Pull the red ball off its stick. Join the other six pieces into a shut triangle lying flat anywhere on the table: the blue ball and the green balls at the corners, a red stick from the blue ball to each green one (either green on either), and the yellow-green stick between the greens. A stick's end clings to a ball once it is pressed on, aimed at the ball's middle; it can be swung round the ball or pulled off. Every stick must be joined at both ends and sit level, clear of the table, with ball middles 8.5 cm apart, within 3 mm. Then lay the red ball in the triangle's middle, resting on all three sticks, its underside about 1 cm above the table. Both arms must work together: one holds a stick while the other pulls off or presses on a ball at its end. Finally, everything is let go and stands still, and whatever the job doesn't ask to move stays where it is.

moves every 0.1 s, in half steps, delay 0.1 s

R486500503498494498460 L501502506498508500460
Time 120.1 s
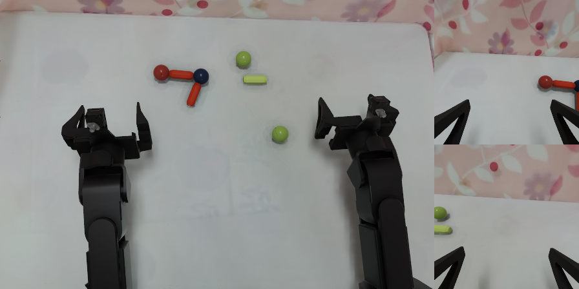C576 R577680318492538592600500509099e599676200 L462678311493534594600499508099e462677190

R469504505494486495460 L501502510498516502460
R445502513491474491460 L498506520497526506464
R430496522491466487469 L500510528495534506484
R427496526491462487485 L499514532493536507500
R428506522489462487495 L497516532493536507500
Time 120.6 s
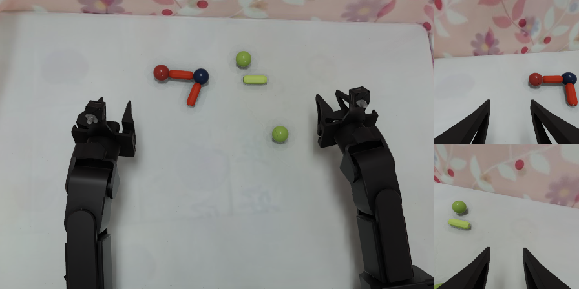C576 R565680320478543587596496527036e601676207 L465679314512536592599500487049e452674193

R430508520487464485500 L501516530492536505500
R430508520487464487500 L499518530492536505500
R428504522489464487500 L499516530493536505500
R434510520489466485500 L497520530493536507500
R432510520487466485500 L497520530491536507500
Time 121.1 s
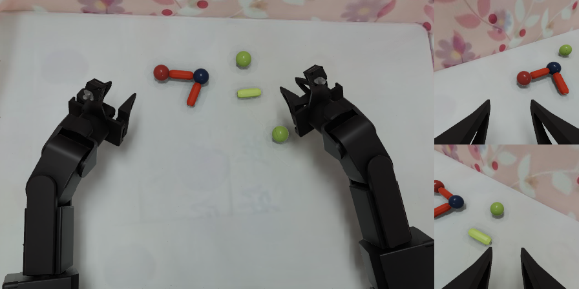C576 R546679325456554572582491556033e604673224 L467681321540541582589503454049e435667206

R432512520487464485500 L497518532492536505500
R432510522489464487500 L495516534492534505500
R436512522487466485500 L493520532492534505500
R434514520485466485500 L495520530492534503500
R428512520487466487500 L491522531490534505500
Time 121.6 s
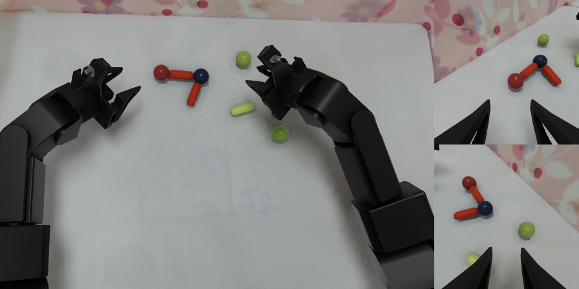C576 R529679329444565551559489580033e601667244 L470683327564546561568504426049e426656224

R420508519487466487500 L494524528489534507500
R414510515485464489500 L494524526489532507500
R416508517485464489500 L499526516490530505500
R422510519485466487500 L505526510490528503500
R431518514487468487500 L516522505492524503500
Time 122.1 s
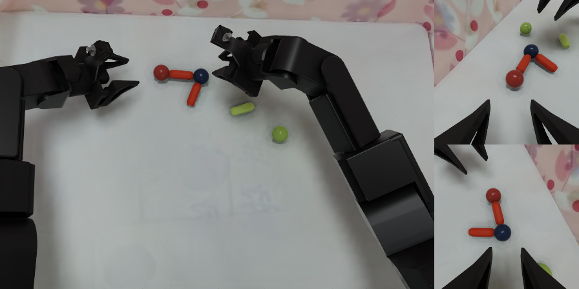C576 R511679333439575526531493595033e592656265 L470688332577552537541503409049e424642245

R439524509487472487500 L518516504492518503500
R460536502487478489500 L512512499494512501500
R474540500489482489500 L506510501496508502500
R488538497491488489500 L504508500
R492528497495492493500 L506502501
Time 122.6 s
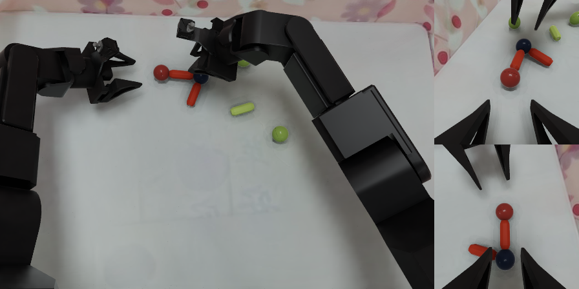C576 R500683335440580507510498599033e582643278 L472691333580555525529501404049e426634256

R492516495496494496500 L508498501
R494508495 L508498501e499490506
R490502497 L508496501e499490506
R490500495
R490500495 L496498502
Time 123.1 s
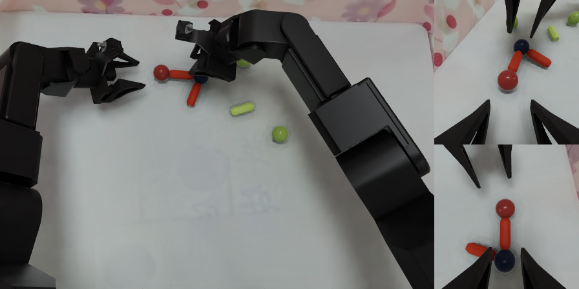C576 R500686335442581504508500600033e580641280 L474691332580555523528500404049e427632257

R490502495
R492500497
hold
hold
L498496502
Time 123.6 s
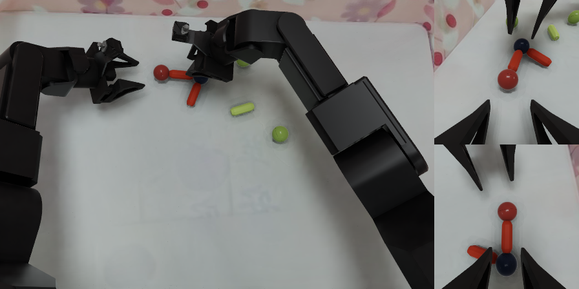C576 R499686335442581504507501600033e579641280 L474691332580555523528500404049e427632257

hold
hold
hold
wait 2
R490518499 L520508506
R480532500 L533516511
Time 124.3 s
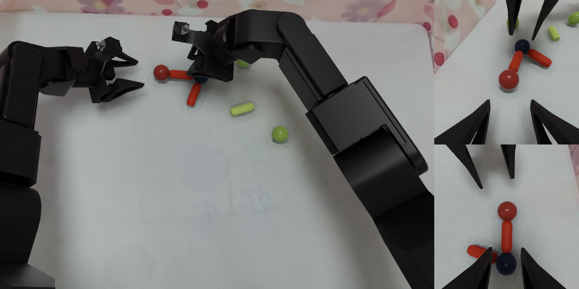C576 R499686335442581504507500600033e579640280 L473691333580555524529500404049e427632258

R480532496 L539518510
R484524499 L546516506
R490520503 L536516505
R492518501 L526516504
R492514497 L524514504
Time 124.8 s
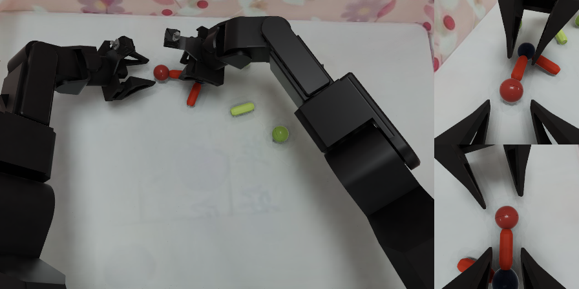C576 R495692335442581504506500600033e575638282 L479693335580554525529500404049e431633260

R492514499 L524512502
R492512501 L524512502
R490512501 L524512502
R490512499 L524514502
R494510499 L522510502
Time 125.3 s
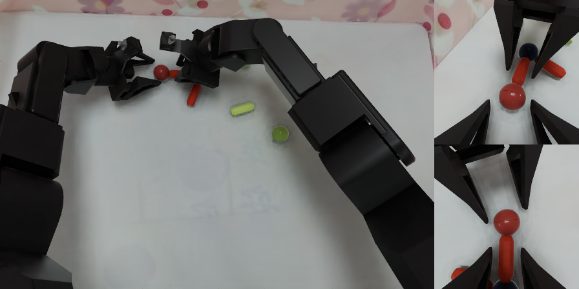C576 R493695335442581503506500600033e572637283 L482696336580554525529500404049e433633262

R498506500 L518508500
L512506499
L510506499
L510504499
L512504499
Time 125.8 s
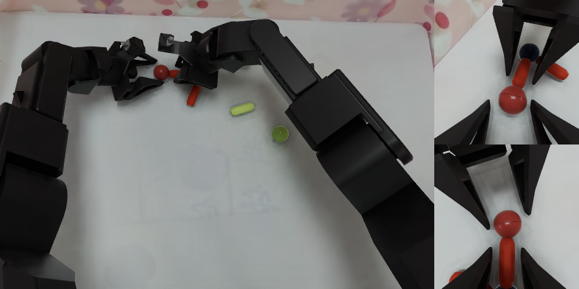C576 R492696335442582503506501600033e571636283 L483696336580555524529500404049e434633262

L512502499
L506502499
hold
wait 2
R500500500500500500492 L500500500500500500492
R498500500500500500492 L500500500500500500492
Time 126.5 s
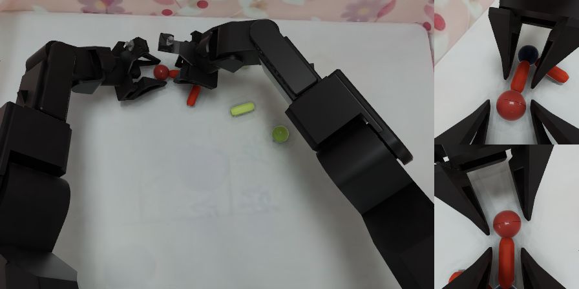C576 R492696335442581503506500600032e571636283 L484697336580555524529500404048e435634263

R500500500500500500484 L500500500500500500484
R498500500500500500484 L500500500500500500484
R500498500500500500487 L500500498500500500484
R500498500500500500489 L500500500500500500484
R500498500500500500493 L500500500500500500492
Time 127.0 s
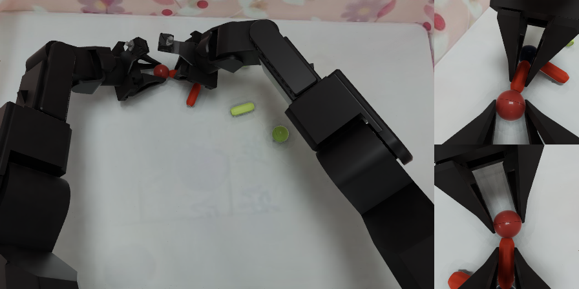C576 R492696335442582503507501600017e571636283 L484697336580555524528500404033e435634263

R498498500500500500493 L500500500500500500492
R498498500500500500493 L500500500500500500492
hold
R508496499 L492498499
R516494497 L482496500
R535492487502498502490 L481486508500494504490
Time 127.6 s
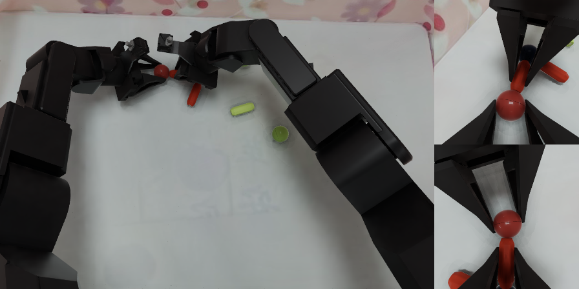C576 R492696335444583503506500600017e572637282 L485696336581554524528500404033e435634262

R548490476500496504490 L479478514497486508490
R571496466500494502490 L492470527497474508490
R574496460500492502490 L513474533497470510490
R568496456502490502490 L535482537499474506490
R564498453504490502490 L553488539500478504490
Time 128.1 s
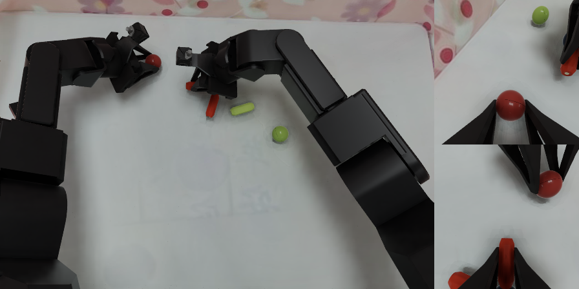C576 R502693326444583498498501600017e583645277 L481694342567566534546499411033e434639258

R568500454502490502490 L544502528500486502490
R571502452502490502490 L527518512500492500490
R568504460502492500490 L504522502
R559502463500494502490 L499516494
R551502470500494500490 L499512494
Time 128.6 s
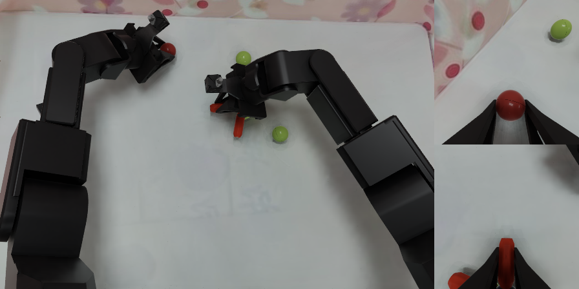C576 R515693315443582493487500599017e596651269 L488694348562567541554501416033e440643258

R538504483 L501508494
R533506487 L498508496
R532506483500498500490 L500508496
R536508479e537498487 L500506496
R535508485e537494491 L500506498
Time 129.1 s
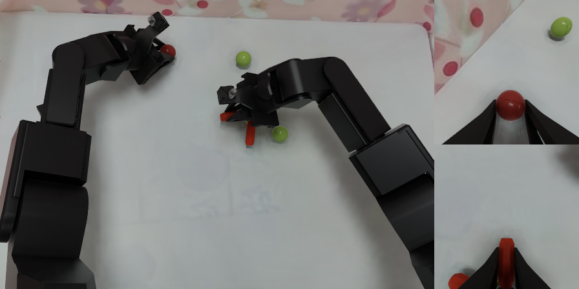C576 R519692311443581491483499599017e601652266 L487695347562567541555501416033e440643258

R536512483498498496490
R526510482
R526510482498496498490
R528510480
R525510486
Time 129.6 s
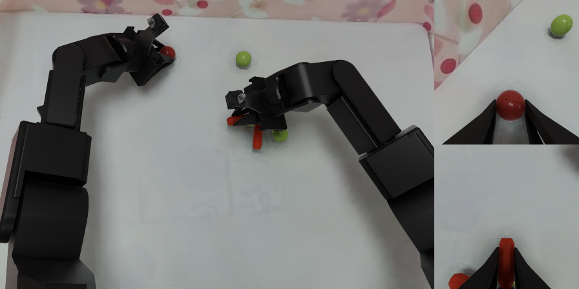C576 R523692308443582490481499598017e605651265 L487696347562568540555500416033e440644258

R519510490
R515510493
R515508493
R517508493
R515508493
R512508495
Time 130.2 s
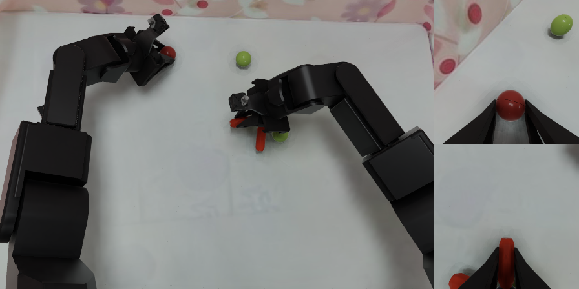C576 R524692307443582490481499598017e606651265 L487696347562568540555500416033e440644258

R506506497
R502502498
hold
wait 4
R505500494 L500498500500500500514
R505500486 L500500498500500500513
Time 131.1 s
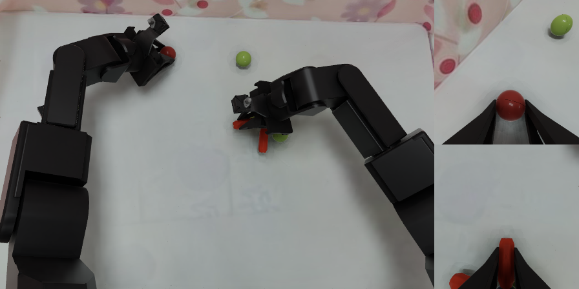C576 R526693307444582489481500598017e608652264 L487696347562568540555500416034e440644258

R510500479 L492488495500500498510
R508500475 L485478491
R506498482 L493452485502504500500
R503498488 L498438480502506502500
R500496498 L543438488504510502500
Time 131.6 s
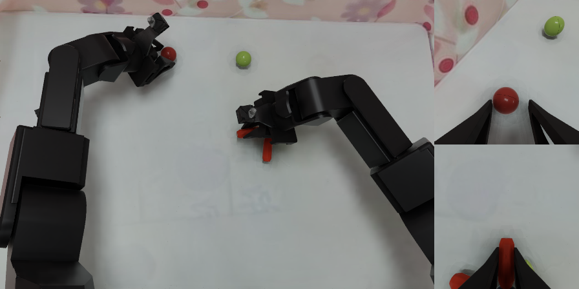C576 R528694302444582489481500598017e611653261 L487692344561570537554498416044e440645256

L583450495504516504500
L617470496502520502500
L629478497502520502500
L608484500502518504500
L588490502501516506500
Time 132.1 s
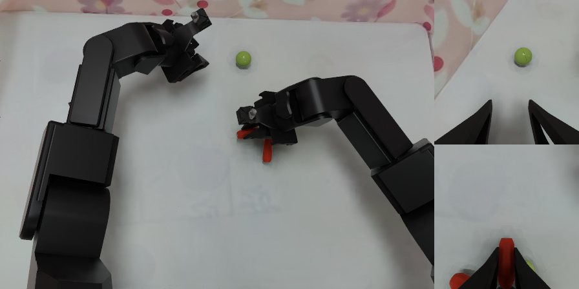C576 R528693302444582489481500598017e611653260 L508686342563572529543499410044e448647259

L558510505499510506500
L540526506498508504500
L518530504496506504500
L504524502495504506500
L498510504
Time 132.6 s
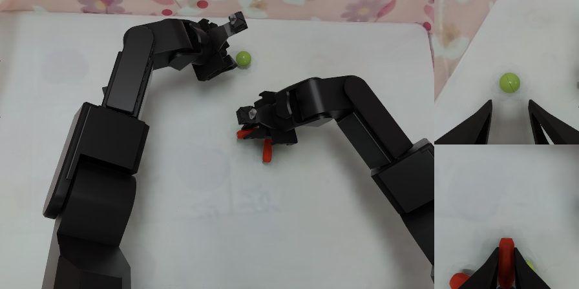C576 R528693302444582489481500598017e611653260 L521689343563574524535500406044e456644266

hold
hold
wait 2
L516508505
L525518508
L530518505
